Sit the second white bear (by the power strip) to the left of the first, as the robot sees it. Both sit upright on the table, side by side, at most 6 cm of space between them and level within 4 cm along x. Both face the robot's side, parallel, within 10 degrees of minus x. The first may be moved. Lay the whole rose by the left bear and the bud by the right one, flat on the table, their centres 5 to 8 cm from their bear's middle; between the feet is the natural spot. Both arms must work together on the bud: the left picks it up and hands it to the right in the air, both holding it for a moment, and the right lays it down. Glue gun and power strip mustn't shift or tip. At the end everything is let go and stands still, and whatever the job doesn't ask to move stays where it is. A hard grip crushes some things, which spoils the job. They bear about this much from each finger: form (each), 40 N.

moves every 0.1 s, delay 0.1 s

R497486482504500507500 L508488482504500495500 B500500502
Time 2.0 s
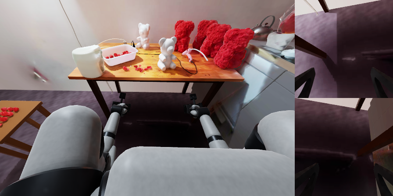C546 R596659382515567572598480498089e580604264 L455661386491570571598518495089e461604269

R495471464509500513500 L516475463508500490500
R498465456509499513500 L518474450508499489500
R498470456506498512500 L516482445505499489500
R501460470505495508500 L517472459504502492500
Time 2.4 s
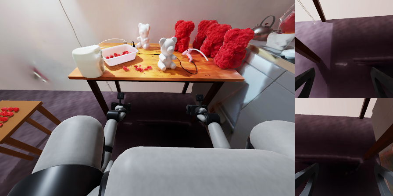C546 R594646370505559581600495497089e582607249 L460648374500560580600505496089e460608254

R504451481504493503500 L514459474504505496500e502502469
R507445488504492500500 L513449487505506498500e498499486
R506445488504492500500 L512447492504506499500
R507448487504492501500 L512450493503507499500
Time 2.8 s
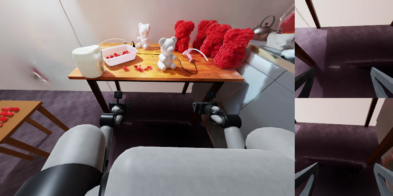C546 R596625362495553585600500506089e586606239 L465629365508554584600500491089e459608242

R505448488504492501500 L512447495503507500500
R505447489504493500500 L513445496504507500500
R504445489504492501500 L508441498505507503500
R506443488504492501500e529453486 L507440501504510502500
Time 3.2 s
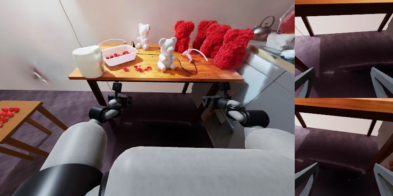C546 R598605358486548587599500516089e591602236 L470610363518549586598496482089e441598244

R503463493502495499500 L505461499502505503500
R500485498 L502482496501500504500
R504475495501497501500 L507475496501503499500
R508475496 L506476495501502499500
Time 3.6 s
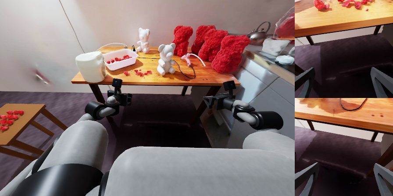C546 R595603349478545587597501524089e594599226 L469606358522545586597499476089e425588242

R506460495502497500500e510462492 L505462501502504501500
R502473495e509461491 L506471498501501500500
R508461495502496499500 L507461501502503500500
R505474496501497501500 L507471498501501500500
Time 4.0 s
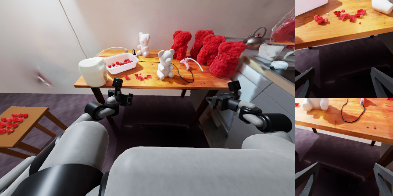C546 R595604350473543586596500529089e595599226 L469607360525542587596498473089e420586244

R508461496502497501500 L506462501501503501500
R503473496500497501500 L506472499499501500500
R507461495502496500500e508462495 L505461503501502500500
R503473497501497501500e508464494 L505473500500500500500
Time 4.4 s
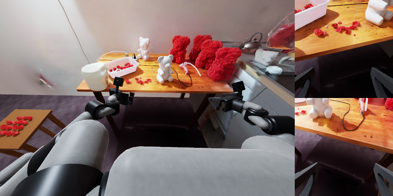C546 R603602347469541586594500533089e603598222 L476605358526541587596499471089e425585243

R506461496502496500500 L506462503501503500500
R503473497500497501500 L506472500500501500500
R507461496502496501500 L506463502500503500500e492459509
R504472497501497501500 L505473500500501500500
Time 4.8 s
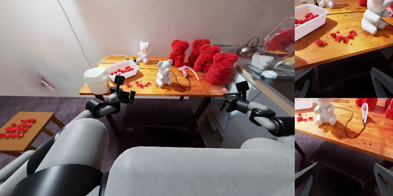C546 R598598347465539585593500538089e599594222 L473601361529540587595499469089e419582247

R508459496502496500500 L506459503502501501500
R507450494502494501500 L507450506502504499500
R507461496502497500500 L506460502501501500500
R505460496502496501500 L505458503502502501500
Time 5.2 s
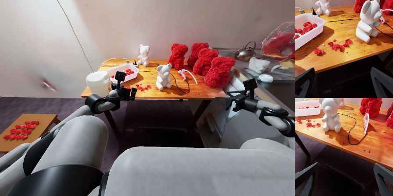C546 R599590345460536584590499543089e598591220 L473592364533537587594500465089e415577250

R504472496501497501500e503465495 L506474498499500500500
R509460496502497500500e505463497 L506462501500501501500
R503472496501497501500 L505472500
R504483499 L501484500
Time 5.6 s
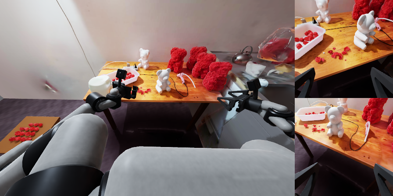C546 R600588343456534583588499547089e598590219 L476590365535536586593499462089e414577253

R501495500 L500497498
R501499500 L500501498
R502499500 L501503498
R502499500 L501503498
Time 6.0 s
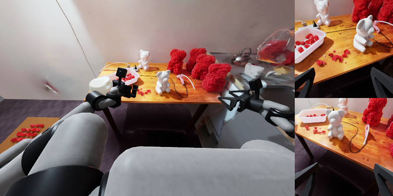C546 R599590350455534582588500548089e598590227 L474591371534536587593500464089e414577259

R501498500 L500503498
R500498500 L500501498
hold
hold
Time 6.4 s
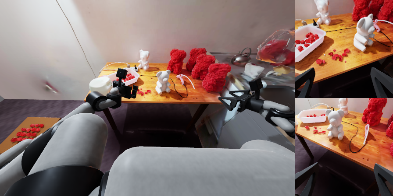C546 R599590350454534582588500548089e598590227 L474592371534537587593499464089e414577259

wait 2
B505501500
B510501500
B515502500
B518503500
B519503500
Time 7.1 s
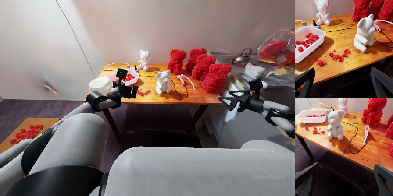C546 R603593344454534582587500548089e602593220 L478595364534537587593500464089e417579252

B519504500
B519504500
B519504500
B519504500
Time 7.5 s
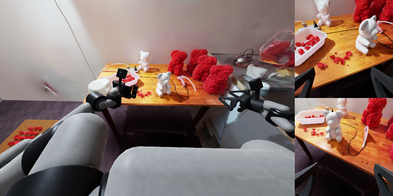C546 R603587344455534583588500548089e601587220 L478589364534537586593500463089e417574253

B519503500
B518503500
B518503500
B518504500
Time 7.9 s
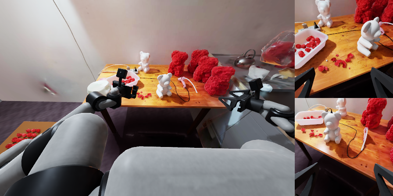C546 R602591344455534582588500548089e600591220 L476593364534537587593500464089e416577252

B519504500
B519504500
B519504500
B519503500
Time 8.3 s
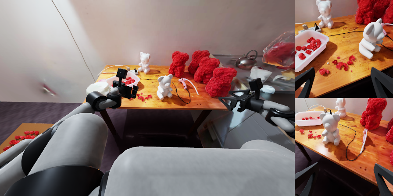C546 R602593345454534582587500549089e601593222 L477595365534537587593500464089e416579253

B519503500
B519503500
B519504500
B519504500
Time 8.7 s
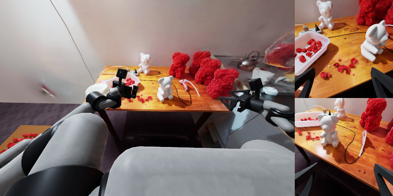C546 R601589344455534583588500548089e599589220 L476591365534537586593500463089e414576254

B518504500
B518504500
B518504500
B519504500
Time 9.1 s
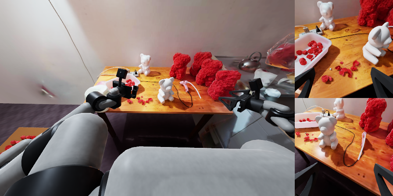C546 R600590345456534583588500547089e597590222 L475592367535537586593500462089e413577257

B519503500
B519503500
B519503500
B519504500
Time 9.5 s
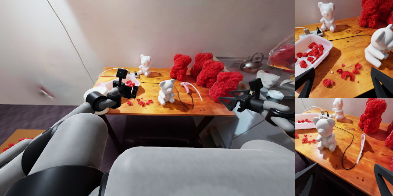C546 R603591349455534582588500548089e601591226 L478593370534537587593500464089e417577258

B519504500
B519504500
B519504500
B519503500
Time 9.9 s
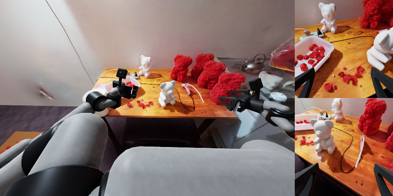C546 R600591342455534583588500548089e599591218 L475593362534537586593500463089e414577251

B519503500
B518503500
B518504500
B518504500
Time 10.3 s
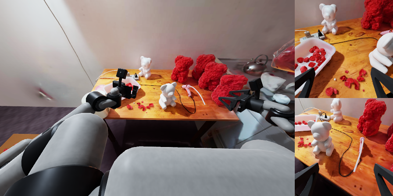C546 R600592345454534582588500548089e599592221 L475594365534537587593500464089e415578253

B519504500
B519504500
B519504500
B519504500
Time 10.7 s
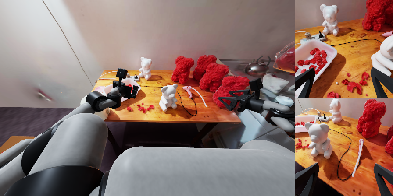C547 R603591344455534583588500548089e601591221 L478593365534537586593500463089e417578254

B519503500
B519503500
B519503500
B519504500
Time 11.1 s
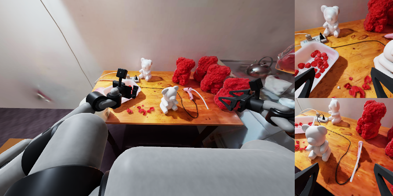C546 R600591343455534583588500548089e598591220 L475593364534537586593500463089e414577253

B518504500
B518504500
B518504500
B519504500
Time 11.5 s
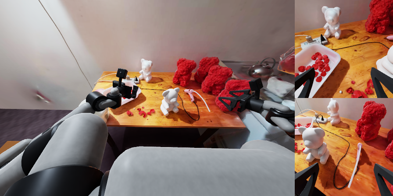C546 R603595349454534582587500548089e601595226 L478597369534537587593500464089e417581258

B519503500
B519503500
B519503500
B519504500
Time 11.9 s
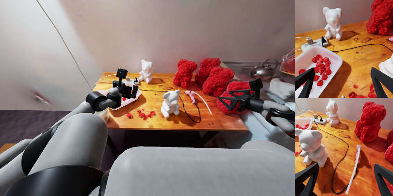C545 R605588348453534582587500550089e605589224 L480591366533537587594500465089e420575254

B519504501
B519504501
B519504500
B519504500
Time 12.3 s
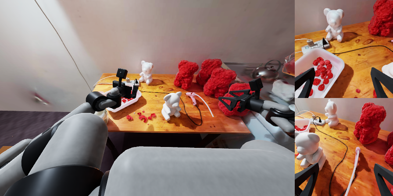C546 R601588347456534583588500547089e598588223 L476590369535537586593500462089e414574258

B519504500
B518503500
B518503500
B518503500
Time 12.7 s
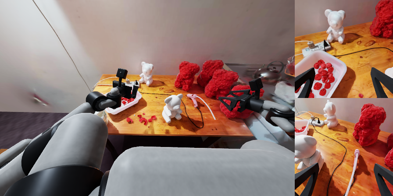C546 R601590347455534582588500548089e599590223 L475592367534537587593500464089e415576256

B519504500
B519504500
B519504500
B519504500
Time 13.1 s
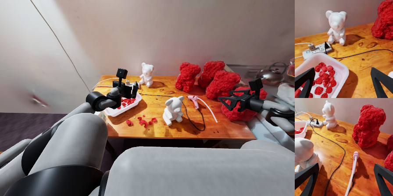C546 R604591343455534583588500548089e602591219 L479593364534537586593500463089e418577253

B519503500
B519503500
B519503500
B519504500
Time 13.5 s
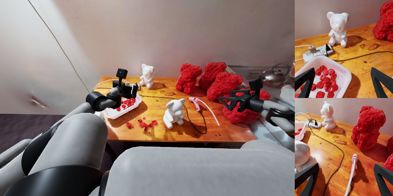C546 R601591345456534583588500547089e598592221 L476594366535537586593500462089e414578256

B518504500
B518504500
B518504500
B519504500
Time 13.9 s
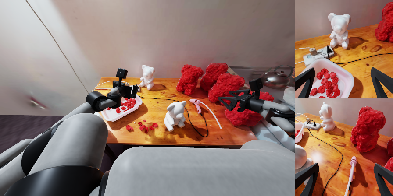C546 R600591345455534582588500548089e599591221 L475593365534537587593500464089e414577253

B519504500
B519503500
B519503500
B519503500
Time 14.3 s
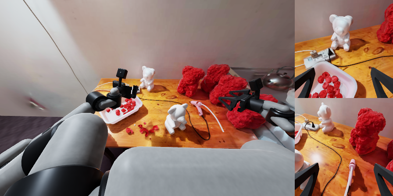C546 R604592344455534583588500548089e602592221 L479594365534537586593500463089e418578254

B519504500
B519504500
B519504500
B519504500
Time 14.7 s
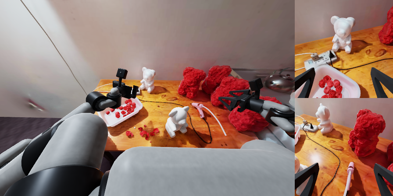C546 R602592345455534583588500548089e600592222 L477594366534537586593500463089e416578255

B519503500
B518503500
B518503500
B518504500
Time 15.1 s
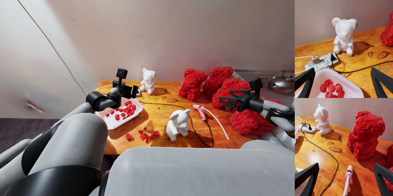C546 R597590344456534583588500547089e593590220 L472592366535537586593500462089e409576255

B519504500
B519504500
B519504500
B519504500
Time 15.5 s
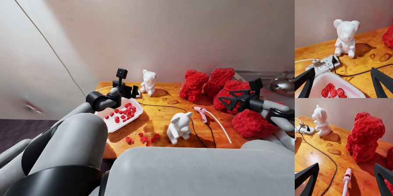C546 R601590344455534583588500548089e599591221 L476593365534537586593500463089e415577253

B519504500
B519503500
B519503500
B514503500
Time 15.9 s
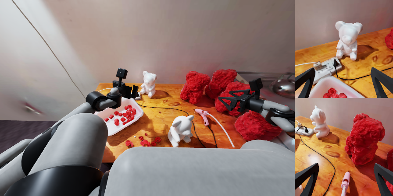C546 R601591344455534583588500547089e598591220 L476593366535537586593500463089e414578254

B509502500
hold
hold
hold
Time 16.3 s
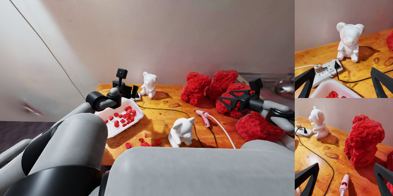C546 R599589344455534583588500548089e597590220 L474592365535537586593500463089e412574254

hold
L509500492499507503460
L519499484498514505460
L518496482498517509470
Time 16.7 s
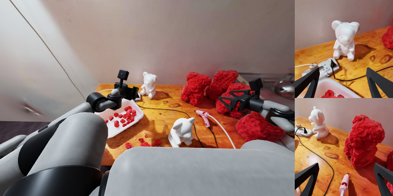C546 R599589344455534583588500548089e597590220 L479594361542540581589500454054e409564257

L517492484499517509490
L520492485499518507500
L521492485499518506500
L521494483498518507500
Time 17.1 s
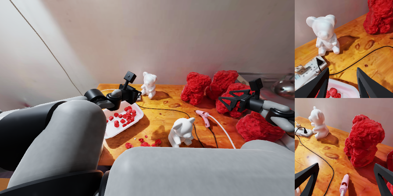C546 R599589344455534583588500548089e597590220 L487592353557547567574506433043e405543262

L521497481497518507500
L521495483498518507500
L522496482498517507500
L524495482498517506500
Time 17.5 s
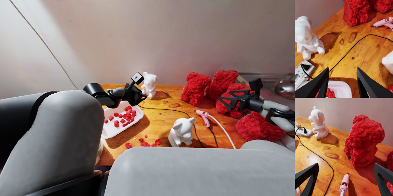C546 R599589344455534583588500548089e597590220 L495593345566557549555508417043e406537264

L524495483498518505500
L524495482498518505500
L524497480497518506500
L524496482498518506500
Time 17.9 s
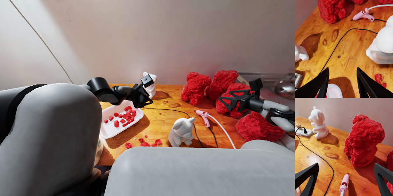C546 R599589344455534583588500548089e597590220 L503593337571563531534508406043e407537267

L524495482498518506500e508498516
L524497480497518505500e510496518
L522495485499518506500
L519496489499518506500
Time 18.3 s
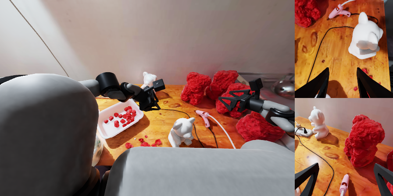C546 R599589344455534583588500548089e597590220 L513592328571570509508505400043e410538272

L517499487497518506500
L518503489498515505500e514494521
L522505487498513504500e516494522
L516499493501508502500
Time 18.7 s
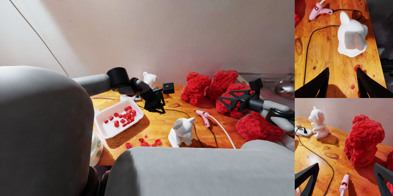C546 R599589344455534583588500548089e597590220 L520595321564576488483498401043e415539280

L514500499502503501500
L512509498
L514511496e509501510
L511509497e508497508
